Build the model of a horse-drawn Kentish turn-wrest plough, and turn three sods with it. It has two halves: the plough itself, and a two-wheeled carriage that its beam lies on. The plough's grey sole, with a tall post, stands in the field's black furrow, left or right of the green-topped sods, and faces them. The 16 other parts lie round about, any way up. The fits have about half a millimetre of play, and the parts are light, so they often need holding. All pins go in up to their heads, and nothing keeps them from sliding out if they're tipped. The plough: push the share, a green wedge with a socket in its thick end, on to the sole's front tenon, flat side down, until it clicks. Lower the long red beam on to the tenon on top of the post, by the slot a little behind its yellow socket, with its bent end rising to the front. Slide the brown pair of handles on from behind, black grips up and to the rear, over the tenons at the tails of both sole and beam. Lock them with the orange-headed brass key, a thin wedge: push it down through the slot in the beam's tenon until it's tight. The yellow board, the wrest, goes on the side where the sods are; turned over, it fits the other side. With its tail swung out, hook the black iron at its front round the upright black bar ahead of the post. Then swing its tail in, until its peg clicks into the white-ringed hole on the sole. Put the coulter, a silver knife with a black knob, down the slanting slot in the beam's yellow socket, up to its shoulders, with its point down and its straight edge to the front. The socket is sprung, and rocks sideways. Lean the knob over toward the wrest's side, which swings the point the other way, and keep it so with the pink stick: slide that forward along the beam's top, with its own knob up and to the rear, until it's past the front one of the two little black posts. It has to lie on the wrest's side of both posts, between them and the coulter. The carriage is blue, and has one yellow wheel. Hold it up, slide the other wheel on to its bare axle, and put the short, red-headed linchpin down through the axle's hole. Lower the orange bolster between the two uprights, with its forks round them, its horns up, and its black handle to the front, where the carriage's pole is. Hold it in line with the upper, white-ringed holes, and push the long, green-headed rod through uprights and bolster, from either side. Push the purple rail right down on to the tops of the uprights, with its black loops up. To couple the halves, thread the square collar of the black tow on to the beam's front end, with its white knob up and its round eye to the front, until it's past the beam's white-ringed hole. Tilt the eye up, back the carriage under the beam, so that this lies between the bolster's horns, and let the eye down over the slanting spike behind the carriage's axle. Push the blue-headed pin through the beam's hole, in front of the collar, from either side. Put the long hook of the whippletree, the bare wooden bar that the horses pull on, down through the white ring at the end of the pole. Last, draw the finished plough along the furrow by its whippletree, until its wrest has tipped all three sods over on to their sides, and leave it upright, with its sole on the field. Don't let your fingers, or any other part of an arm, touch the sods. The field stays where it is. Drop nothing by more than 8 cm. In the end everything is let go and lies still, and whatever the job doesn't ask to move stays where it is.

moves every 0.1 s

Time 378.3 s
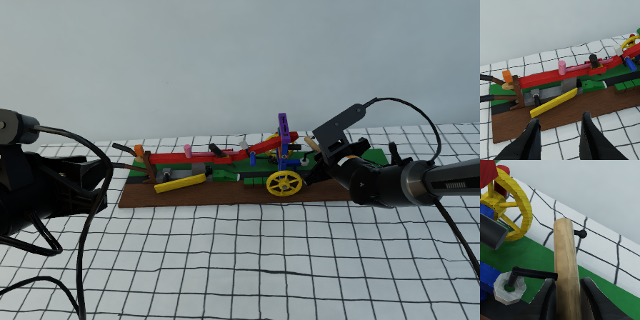C544 R540612377484546588586463535014 L453562320525546585596501471022

R501508501
R501507501
R501507501
R500507500
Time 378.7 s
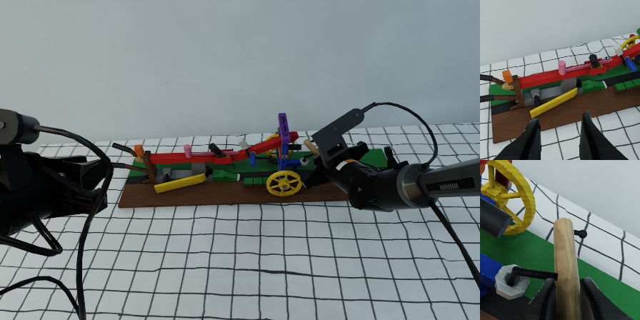C544 R540614378484546587586463535014 L453562320525546585596501471022

R500507500
R500505500
R499502500
hold
